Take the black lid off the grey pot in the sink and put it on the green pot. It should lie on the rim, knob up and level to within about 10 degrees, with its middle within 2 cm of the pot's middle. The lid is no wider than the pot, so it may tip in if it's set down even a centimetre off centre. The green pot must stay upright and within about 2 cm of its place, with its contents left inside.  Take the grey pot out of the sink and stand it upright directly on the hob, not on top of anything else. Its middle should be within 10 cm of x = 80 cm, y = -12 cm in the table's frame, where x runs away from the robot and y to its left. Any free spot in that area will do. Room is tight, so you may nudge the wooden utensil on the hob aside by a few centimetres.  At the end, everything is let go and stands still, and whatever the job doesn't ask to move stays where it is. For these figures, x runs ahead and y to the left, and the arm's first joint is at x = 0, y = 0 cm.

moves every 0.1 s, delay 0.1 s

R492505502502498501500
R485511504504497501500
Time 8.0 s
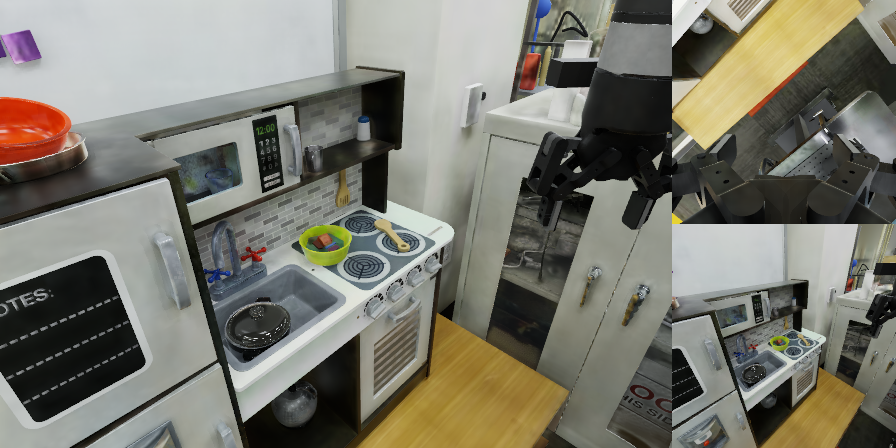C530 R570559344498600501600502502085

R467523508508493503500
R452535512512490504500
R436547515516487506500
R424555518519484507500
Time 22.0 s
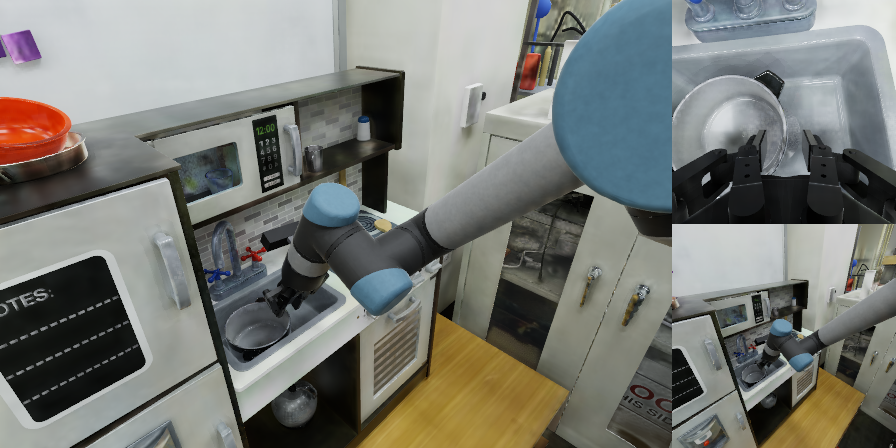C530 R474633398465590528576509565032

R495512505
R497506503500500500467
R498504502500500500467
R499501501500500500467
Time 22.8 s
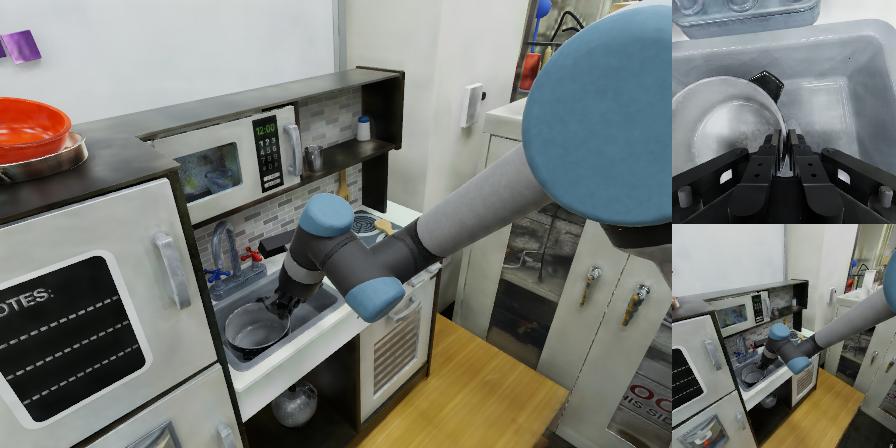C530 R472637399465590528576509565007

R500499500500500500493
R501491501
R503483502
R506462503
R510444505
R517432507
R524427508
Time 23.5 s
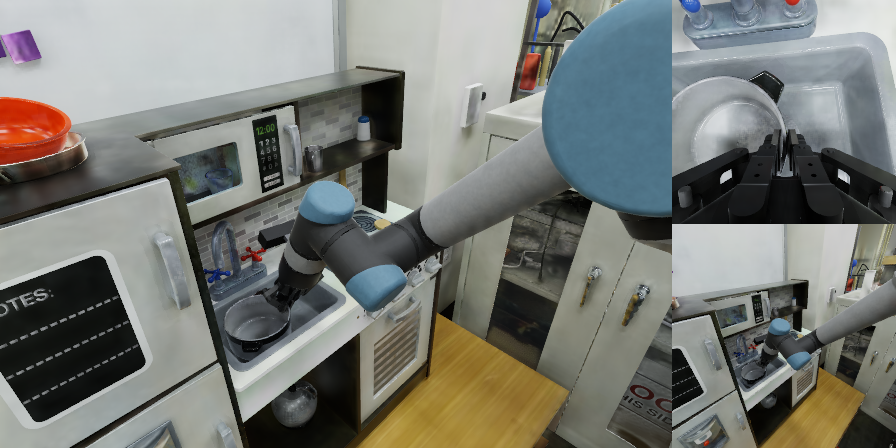C530 R473631400466590527575509565007

R544440507
R561454505
R580470504
R594481503
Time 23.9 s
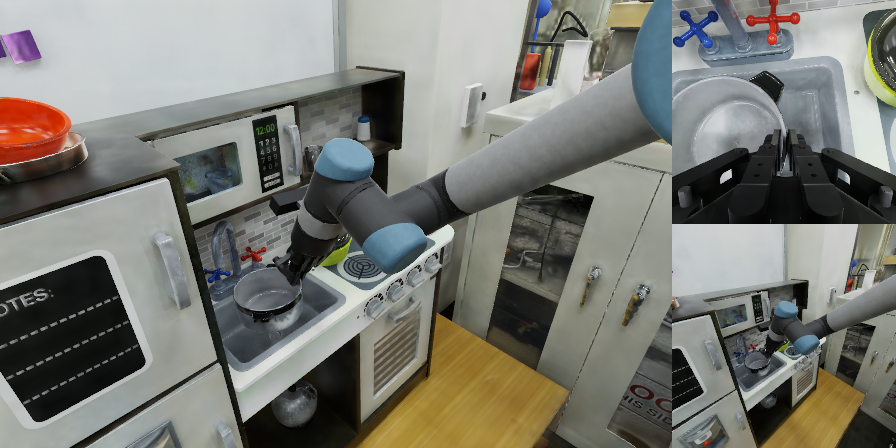C530 R481616401465590527575509565007

R601489511
R603493520
R597496538
R589498553
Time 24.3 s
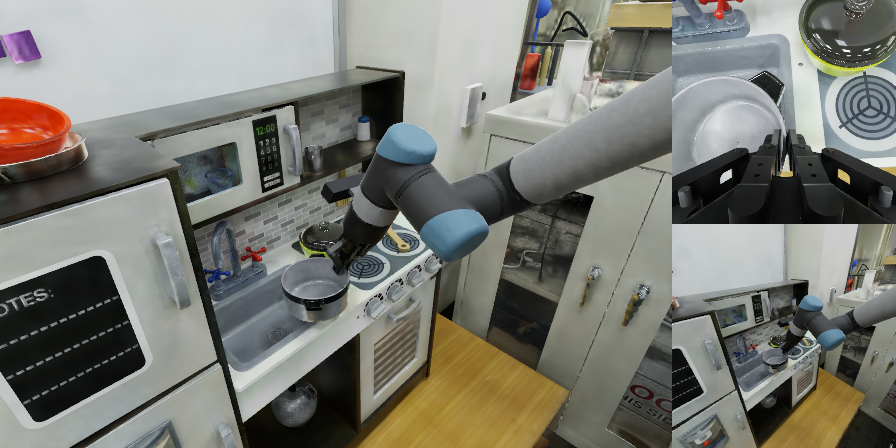C530 R504613404466590527575509565007

R578499569
R569501580
R561501586
R556502588
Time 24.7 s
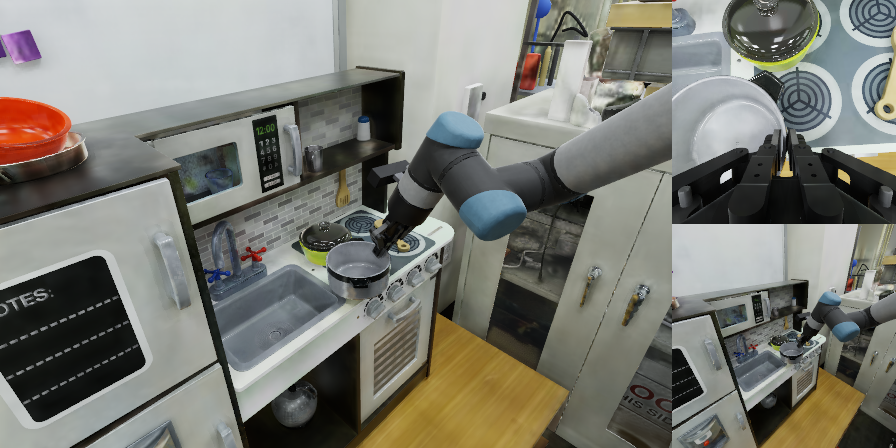C530 R523613419465590527575509565007

R546502577
R538502564
R527502544
R517501528
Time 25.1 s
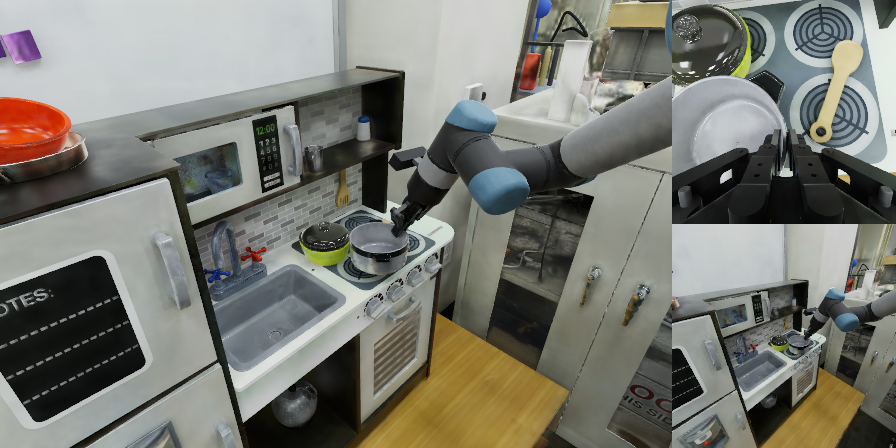C530 R534613437465590528575509565007

R511501516
R506501509
R504500505
R503500503
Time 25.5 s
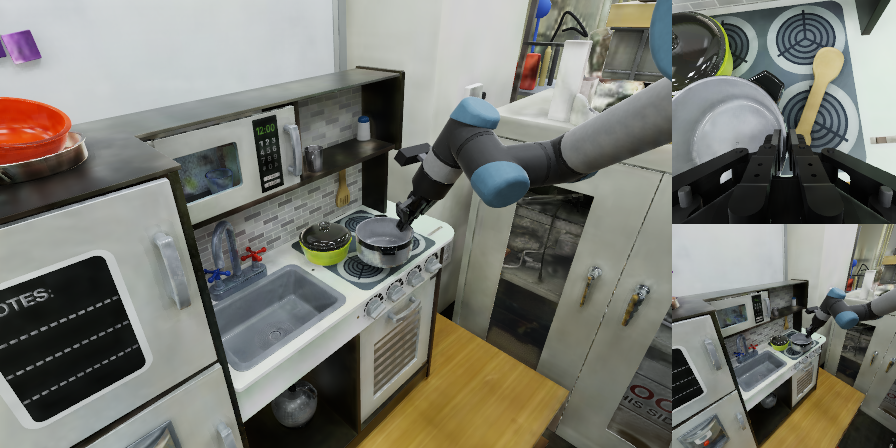C530 R536614442465590528575509565007

R503500502
R502500501
hold
hold
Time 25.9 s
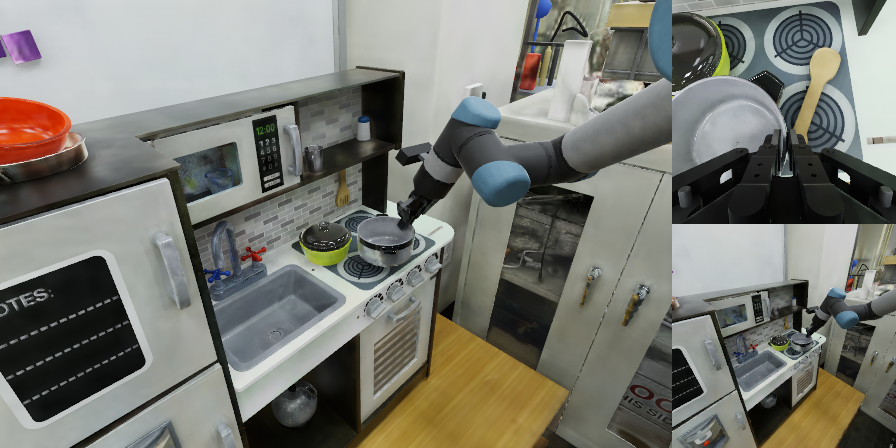C530 R537614443465590528576509565007

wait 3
R499506502
R498512506
R498516506
R499517505
R499516503
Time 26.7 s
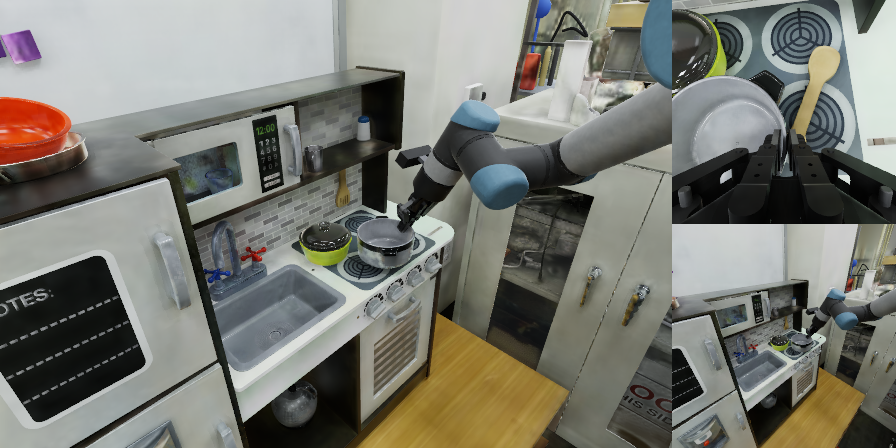C530 R537616444465590528576509565007

R499515502
R499511501
R500509500
R500508499
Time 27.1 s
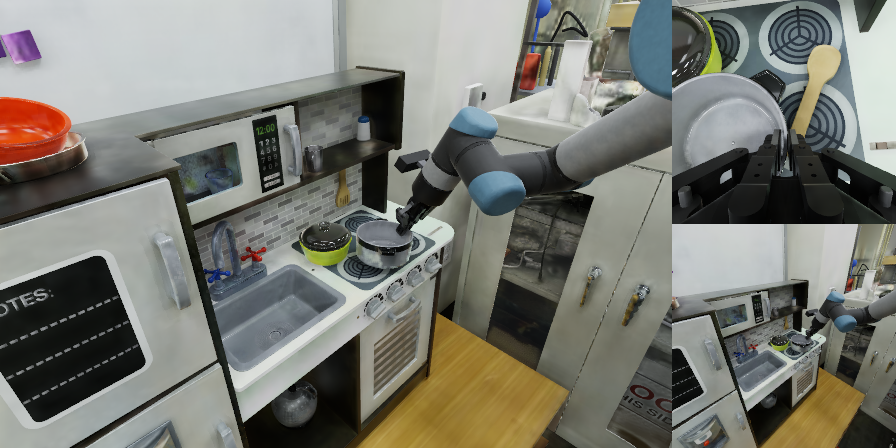C530 R537619445465589528576509565007

R500505499
R500503499
hold
hold
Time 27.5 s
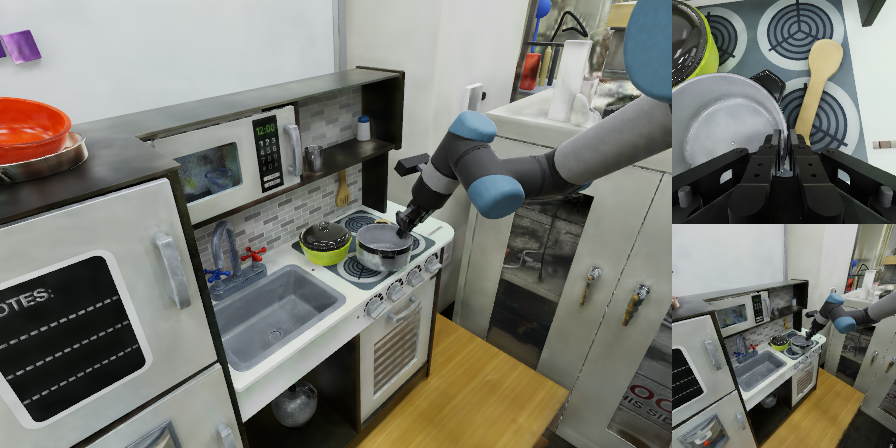C530 R537620445465590528576509565007

hold
R500499499500500500525
R500499499500500500525
R503491497500500500525
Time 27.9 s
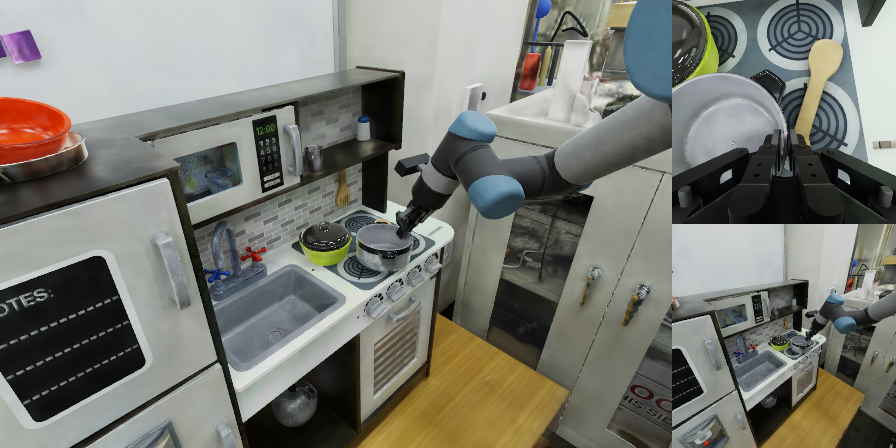C530 R537620445465590528576509565007

R506484494500500500525
R513466488501500500513
R519451483
R524440477501500500540
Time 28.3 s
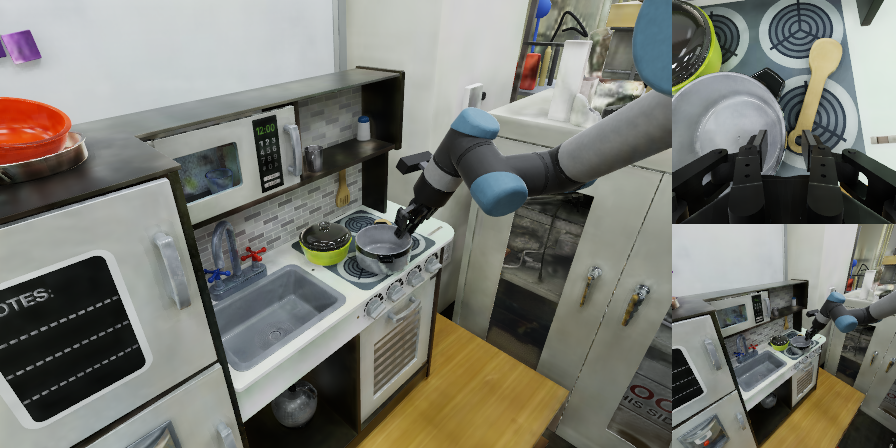C530 R538617443466590528576509565032

R527434471501500500540
R525441472500500500540
R522449475500500500540
R515464482500500500539
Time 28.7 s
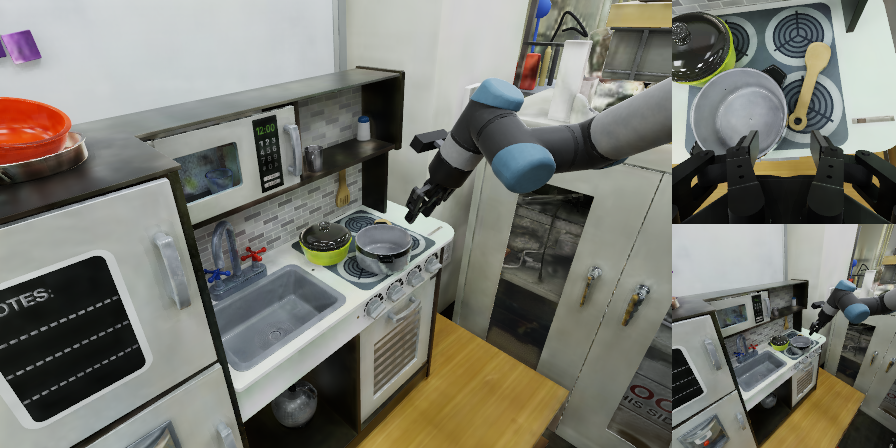C530 R544604437466590528576509565054

R510476489501500500524
R505485494501500501513
R503491498501500501512
R502494499
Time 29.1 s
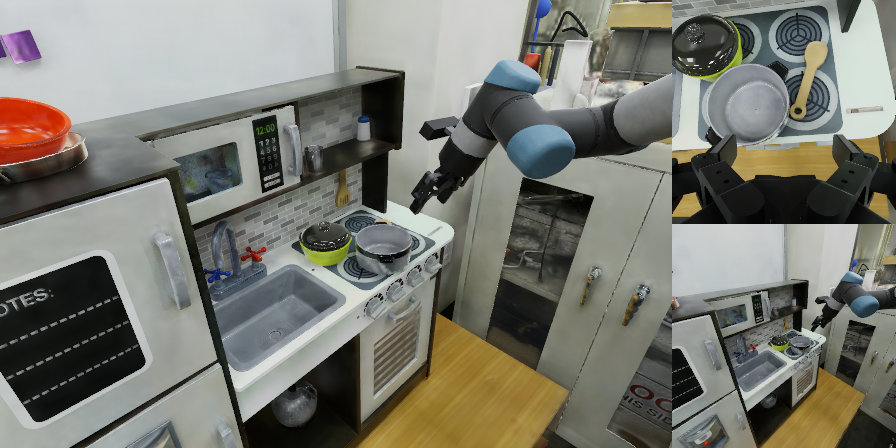C530 R547598433466590528576509565084

R501495500
R501496501
R501497501
hold
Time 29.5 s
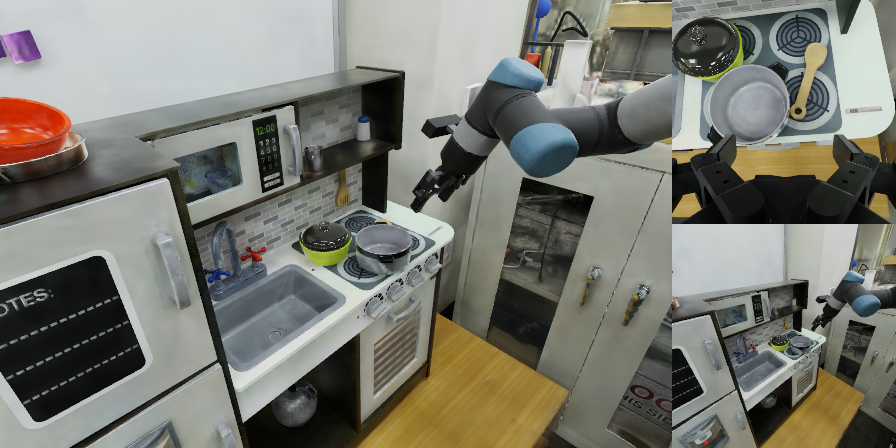C530 R547597433465589528576509565085

hold
hold
hold
hold
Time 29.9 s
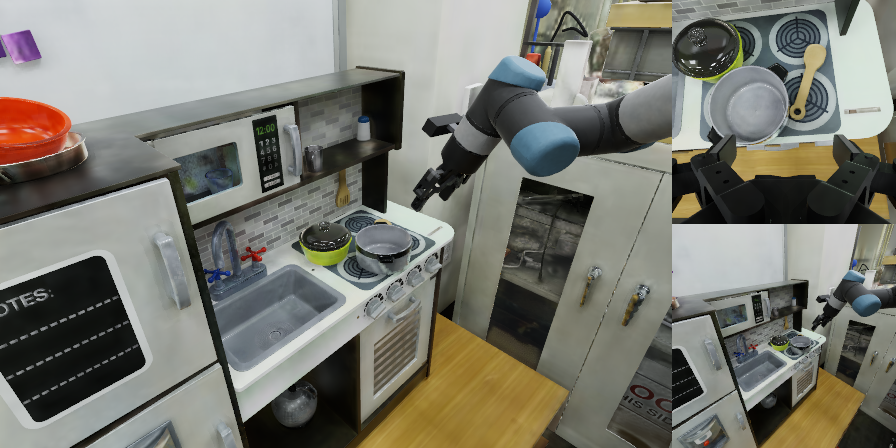C530 R547596433465589528576509565085

hold
hold
hold
hold
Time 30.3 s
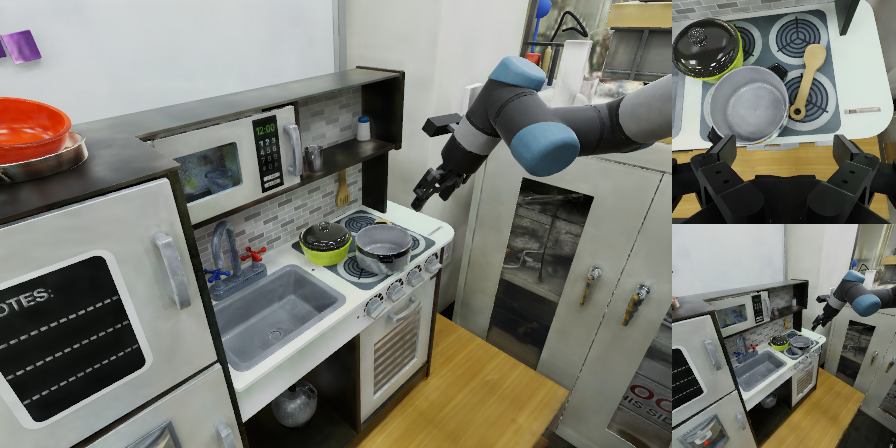C530 R547596433465589528576509565085

hold
hold
hold
hold
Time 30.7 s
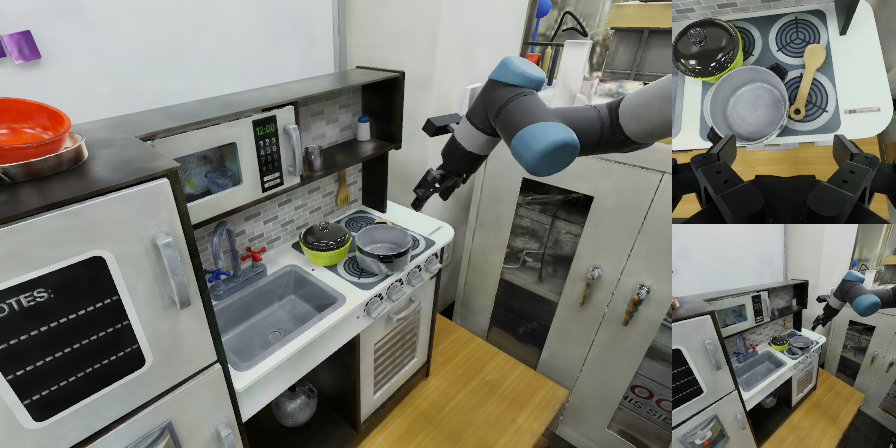C530 R547596433465589528576509565085

hold
hold
hold
hold
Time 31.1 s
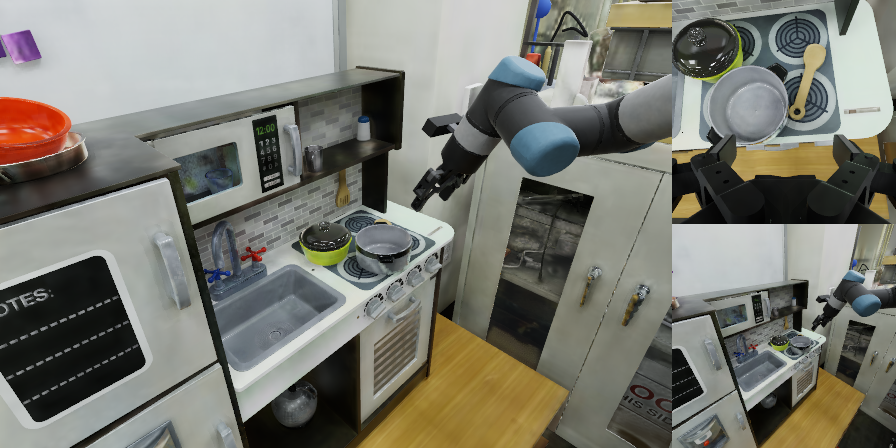C530 R547596433465589528576509565085

done
